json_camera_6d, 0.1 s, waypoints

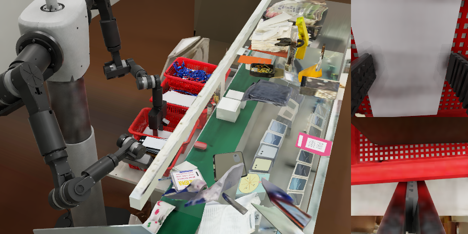R -143 217 1888, 19 45 87, 91 25 -32, 0. L -85 73 2128, -1 84 55, -33 51 -79, 61. Camera 1366, 0 -80 -60
{"right": {"position": [-0.143, 0.217, 1.888], "rotation": [0.361, -0.860, 0.359, 0.913, 0.248, -0.325], "gripper": 0.000}, "left": {"position": [-0.085, 0.073, 2.128], "rotation": [0.944, 0.186, -0.272, -0.329, 0.513, -0.793], "gripper": 0.061}}

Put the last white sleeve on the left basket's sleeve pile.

{"right": {"position": [-0.143, 0.215, 1.888], "rotation": [0.359, -0.864, 0.352, 0.913, 0.247, -0.325], "gripper": 0.000}, "left": {"position": [-0.090, 0.084, 2.129], "rotation": [0.950, 0.186, -0.252, -0.313, 0.515, -0.798], "gripper": 0.052}}
